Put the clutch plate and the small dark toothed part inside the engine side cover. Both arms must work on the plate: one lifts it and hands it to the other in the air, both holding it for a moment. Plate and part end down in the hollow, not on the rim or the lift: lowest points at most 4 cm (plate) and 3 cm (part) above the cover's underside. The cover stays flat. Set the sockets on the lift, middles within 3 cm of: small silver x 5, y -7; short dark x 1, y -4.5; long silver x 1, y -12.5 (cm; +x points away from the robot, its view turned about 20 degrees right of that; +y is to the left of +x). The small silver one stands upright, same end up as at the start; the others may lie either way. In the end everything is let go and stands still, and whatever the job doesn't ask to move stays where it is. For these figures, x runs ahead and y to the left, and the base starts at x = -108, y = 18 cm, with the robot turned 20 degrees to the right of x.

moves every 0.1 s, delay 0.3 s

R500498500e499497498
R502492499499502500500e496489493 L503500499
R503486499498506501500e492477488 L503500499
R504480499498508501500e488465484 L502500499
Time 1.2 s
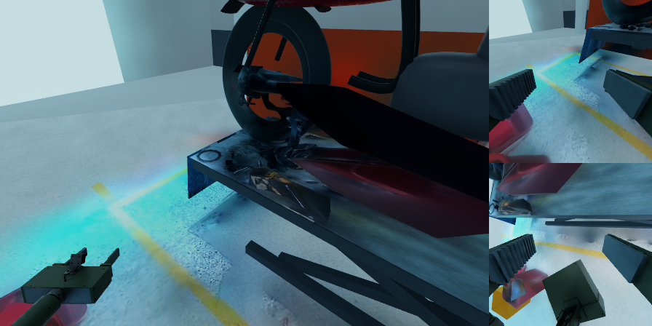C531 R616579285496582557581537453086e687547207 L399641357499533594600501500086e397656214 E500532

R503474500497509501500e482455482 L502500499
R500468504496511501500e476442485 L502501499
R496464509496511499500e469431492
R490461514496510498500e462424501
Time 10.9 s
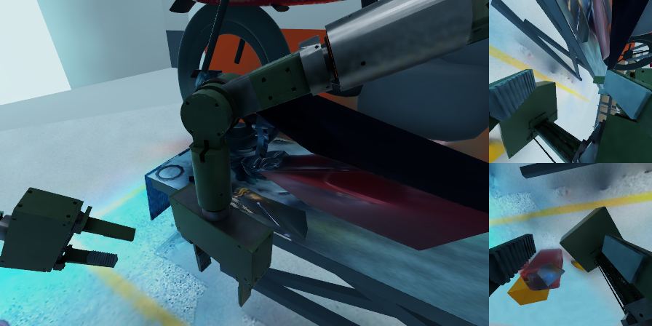C532 R488593307501600500576499435086e560483293 L441589321579557521559419498086e310550267 E500532

B519502485
B519502485
B519501484
B519501484
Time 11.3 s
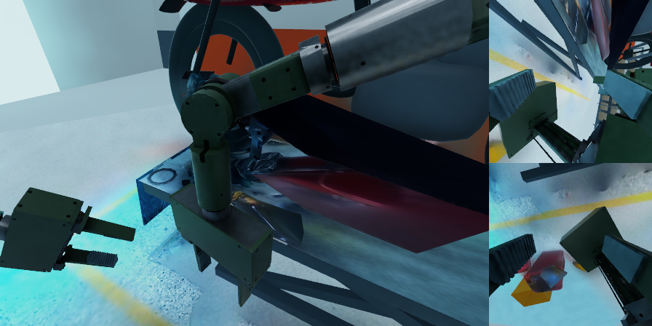C532 R488595304501600500575499434086e560485288 L441591318579557520559419498086e310552266 E500532

B519501484
B519501485
B519501485
B519501485
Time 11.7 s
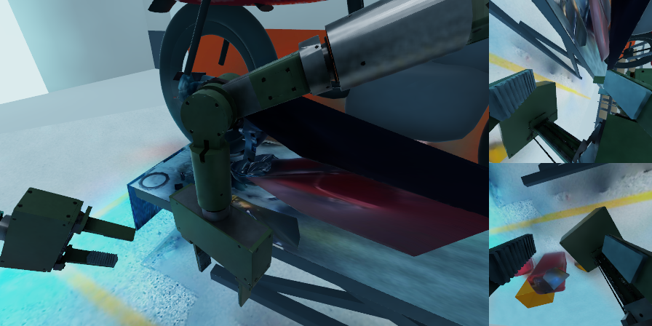C533 R496598307501600500576499435086e568488293 L449594322579557522559419499086e318555267 E500532

B519501485
B519501484
B519501484
B519501484
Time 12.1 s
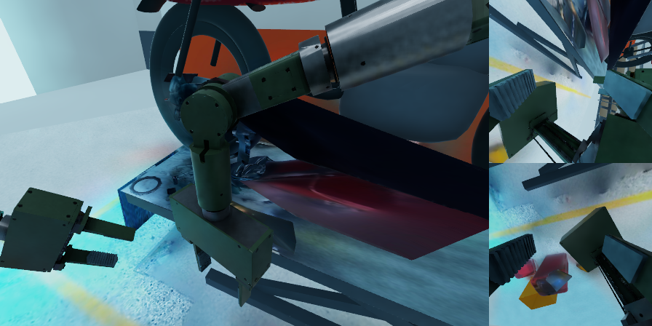C531 R492595310501600500576499435086e564485296 L445591325579557521559419498086e313551271 E500532

B519500485
B519500485
B519501485
B519501485
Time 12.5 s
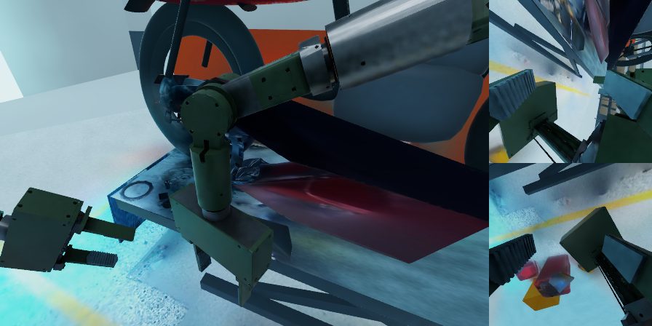C532 R493594309501600500577499436086e566485295 L446590322579557522559419499086e316551266 E500532

B519501484
B519501484
B519501484
B519501485
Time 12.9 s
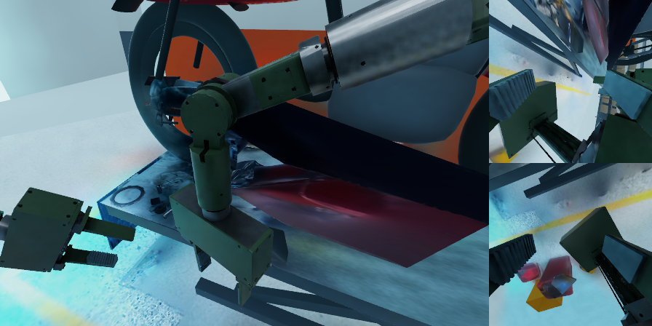C531 R493594309501600500576499435086e565484294 L446590323579557521559419498086e315550269 E500532

B519501485
B519501485
B519501485
B519501484
